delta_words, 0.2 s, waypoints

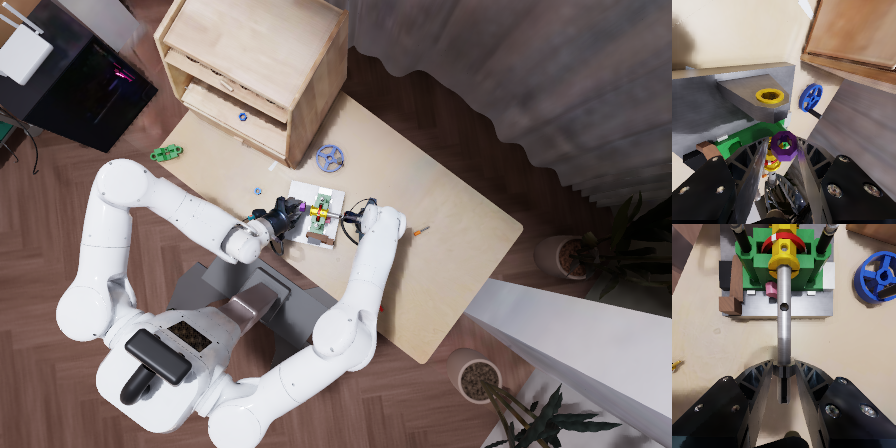R 82 1182 66, -18 98 4, 22 0 97, 26. L -116 1157 111, 57 67 47, 9 -62 78, 32. Camera 1280, 0 100 5, 100 0 0

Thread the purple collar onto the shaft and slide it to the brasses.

R right 1 tipaway 0 close 26 L right 4 down 13 near 3 tipaway 4 cw 3 close 32
